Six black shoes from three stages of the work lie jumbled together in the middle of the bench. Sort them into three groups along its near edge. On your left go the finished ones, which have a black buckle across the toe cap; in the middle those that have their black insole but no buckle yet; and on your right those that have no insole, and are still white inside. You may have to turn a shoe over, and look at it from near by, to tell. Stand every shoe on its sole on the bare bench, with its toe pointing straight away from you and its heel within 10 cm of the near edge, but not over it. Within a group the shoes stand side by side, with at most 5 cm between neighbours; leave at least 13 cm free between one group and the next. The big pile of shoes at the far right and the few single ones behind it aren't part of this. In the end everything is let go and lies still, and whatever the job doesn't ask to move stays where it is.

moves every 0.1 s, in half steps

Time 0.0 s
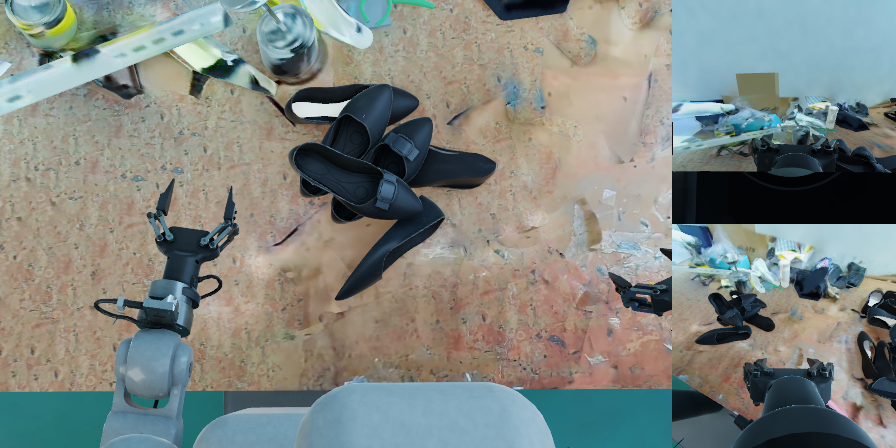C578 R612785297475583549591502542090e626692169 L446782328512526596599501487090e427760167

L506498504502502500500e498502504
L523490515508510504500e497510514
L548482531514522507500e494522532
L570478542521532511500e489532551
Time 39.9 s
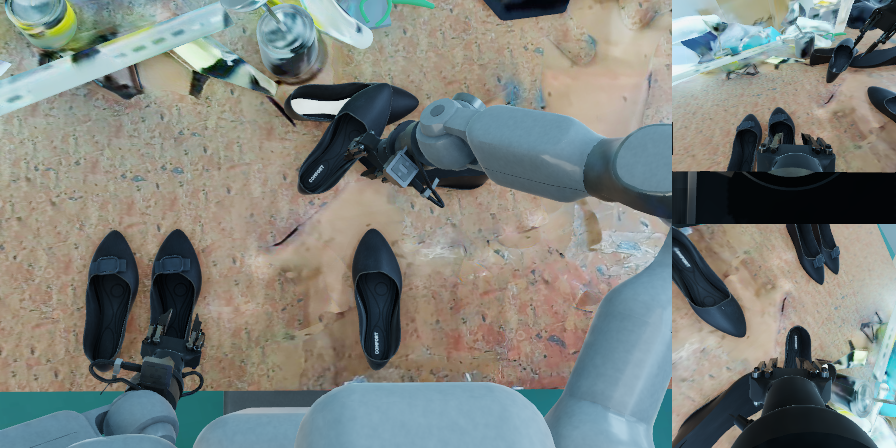C578 R503827346460591511427461556043e592694301 L432824280500578562598513483044e364711209

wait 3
R494510502
R488522503
R486528501
R484528501
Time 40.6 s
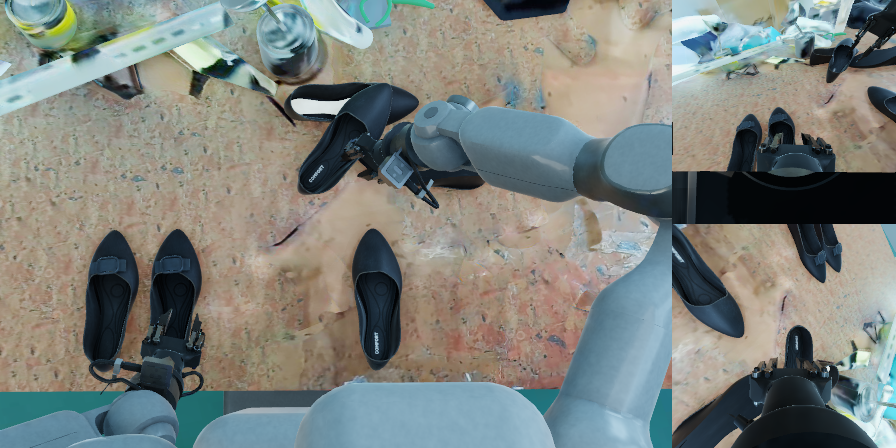C578 R501830347460591511427461556043e589696302 L432824280500578562598513483044e364711209

R484528503500500502500
R486524503
R488524501
R486524501
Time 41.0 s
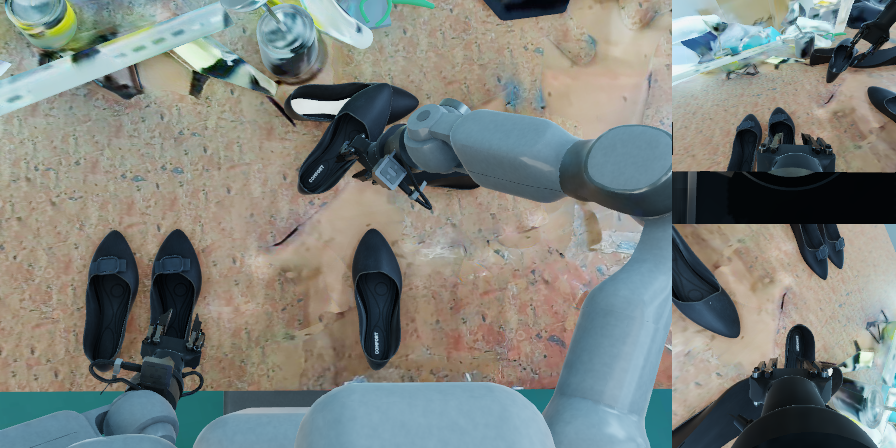C578 R499835348460591511427461556043e586700303 L432824280500578562598513483044e364711209

R484526501
R486524499
R490514499500498502460
R496504498500498502460
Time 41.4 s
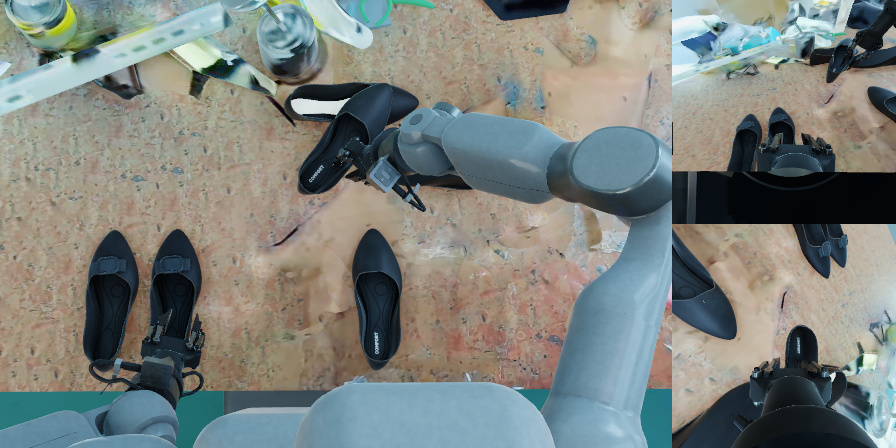C578 R497839347459591511427460555024e584703303 L432824280500578562598513483044e364711209

R500500500500500500468
R500498500500500500485
R500498500500500500485
R500498500500500500485
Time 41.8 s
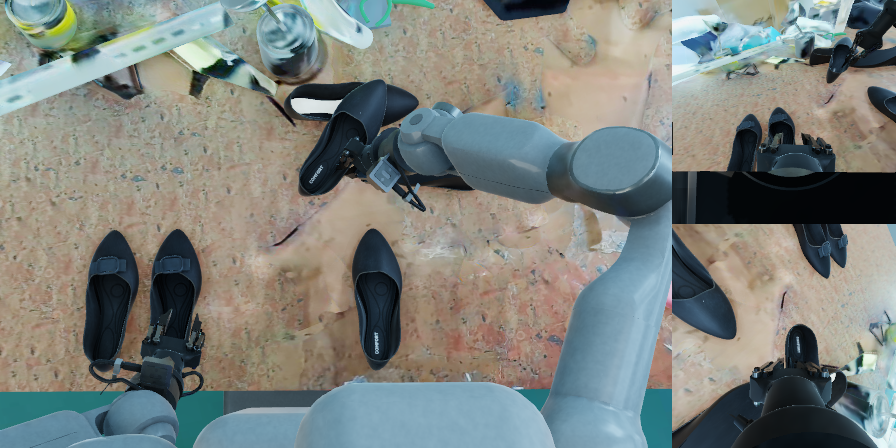C578 R497839348459591511427460555015e584703303 L432824280500578562598513483044e364711209

R500474500
R500450500
R498422506
R499406510
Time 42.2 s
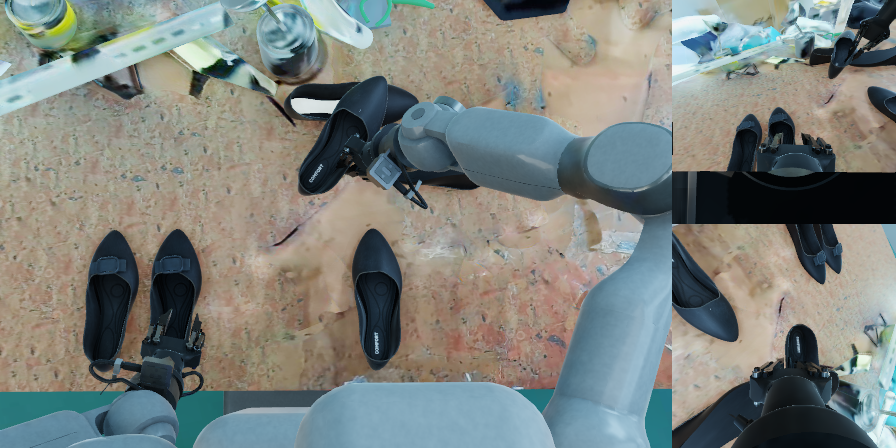C578 R497830346460591510426461555015e586698303 L432824280500578562598513483044e364711209

R499436510
R498472508
R502496502
hold
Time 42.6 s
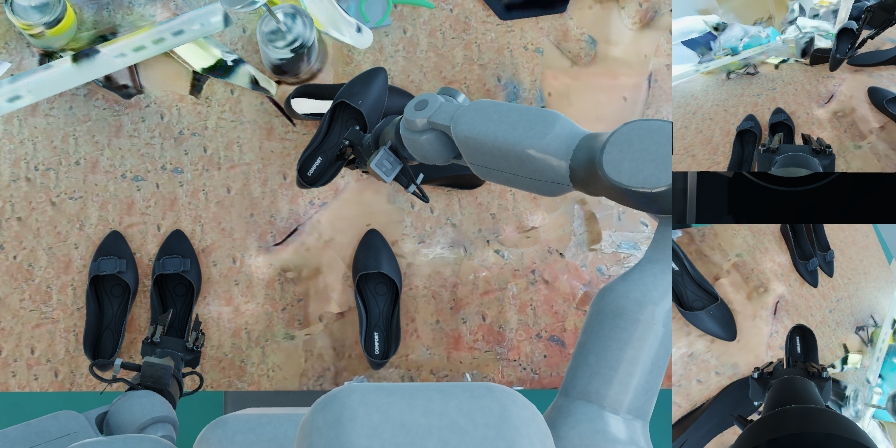C578 R496824347459591511426460555015e588694302 L432824280500578562598513483044e364711209

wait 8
R479528405488478497490e488514505
R451574200461428488490e461546514
R457564236465440490490e465544514
R476548181461426490490e453558513
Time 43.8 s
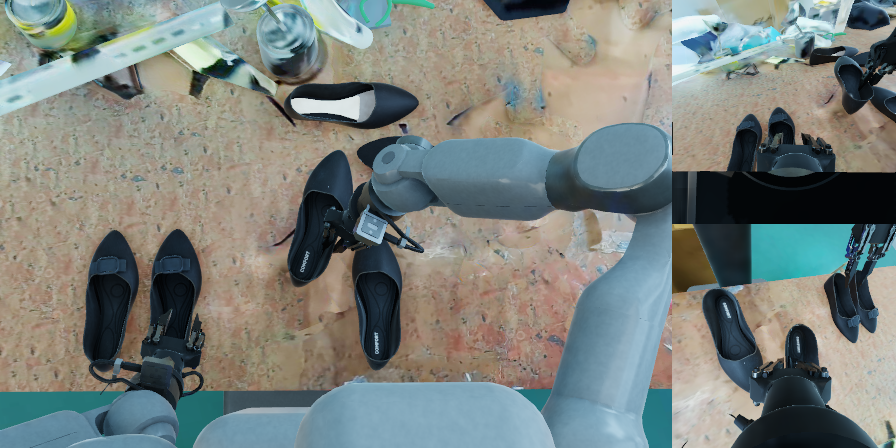C578 R491834304467592480408474531015e583700304 L432824280500578562598513483044e364711209

R509524229471426490490e458550508
R497512300476452497490e468538506
R493502446494488500490
R496500504
